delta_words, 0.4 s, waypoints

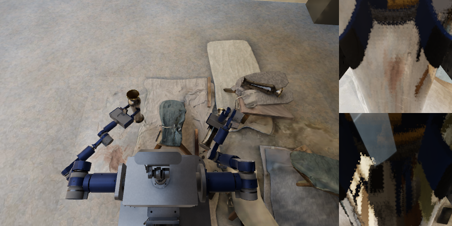R 307 1189 537, -6 100 6, 86 8 -50, 72. L -278 1114 691, 61 19 77, 79 -1 -62, 77. Camera 1502, -1 87 50, 100 1 0

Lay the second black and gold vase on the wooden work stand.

R left 137 up 66 away 43 tipaway 1 ccw 13 tipleft 2 close 41 L left 128 down 86 near 31 tipaway 2 ccw 11 tipright 1 close 40
